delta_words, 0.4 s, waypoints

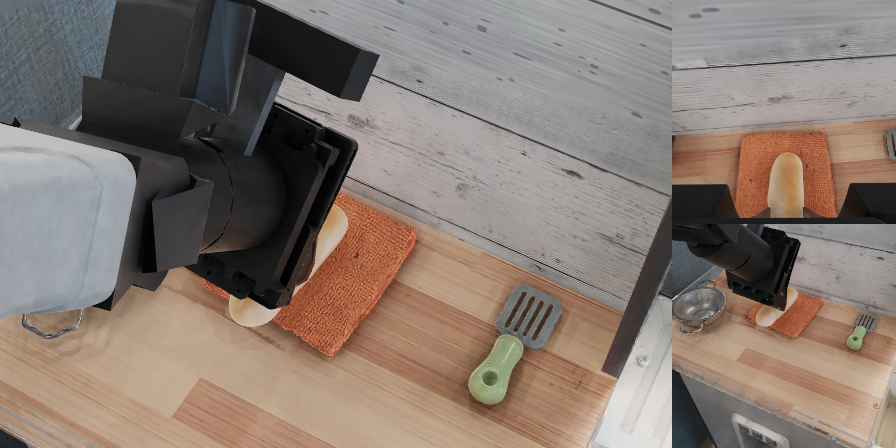R -34 558 383, 40 72 57, 83 -2 -56, 25. Camera 600, 0 81 59, 100 0 0

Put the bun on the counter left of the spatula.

R right 2 up 11 away 1 tipaway 1 ccw 1 close 5
